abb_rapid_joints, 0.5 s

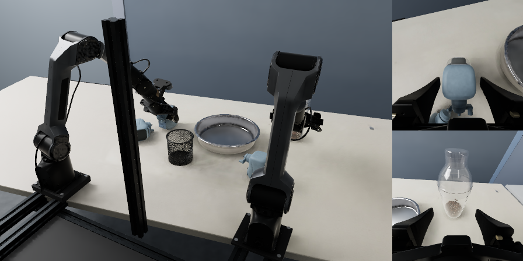R joints 0 100 -37 0 -30 -4, 452 -325 121, 91 3 -42, 3 -100 0, 98. L joints -14 114 -60 19 6 -23, 439 152 54, 59 -17 -79, -28 -96 0, 91. Camera -594 -331 649, 82 28 -50, 33 -94 0
T_ROB_R: MoveAbsJ [0.1,100.2,-37.3,0.4,-30.0,-3.8], vmax, fine, tool0;
T_ROB_R: g_MoveTo 98.2;
T_ROB_L: MoveAbsJ [-14.3,113.7,-60.5,18.6,6.3,-22.7], vmax, fine, tool0;
T_ROB_L: g_MoveTo 90.8;

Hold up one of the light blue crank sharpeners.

T_ROB_R: g_MoveTo 99.5;
T_ROB_L: MoveAbsJ [-13.9,115.8,-61.6,22.7,4.9,-26.6], vmax, fine, tool0;
T_ROB_L: g_MoveTo 89.9;
